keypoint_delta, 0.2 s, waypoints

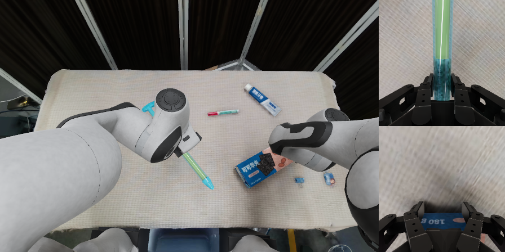R 408 832 222, 0 100 -2, 49 -2 -87, 60. L -44 734 227, -2 100 0, -78 -2 -62, 25. Camera 852, 1 93 37, 100 -1 0

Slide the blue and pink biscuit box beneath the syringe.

R460492458502499504495501500 L480493492522501518487499482
